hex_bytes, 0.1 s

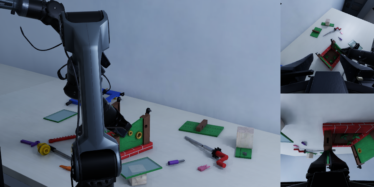R -53 498 1184, 48 77 42, -65 -1 76, 8. L -113 335 1307, 67 74 -7, -10 0 -99, 87. Camera 577, 0 31 95, 100 0 0

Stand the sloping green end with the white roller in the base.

7FB8007FD800800800FFF800800800800800800214
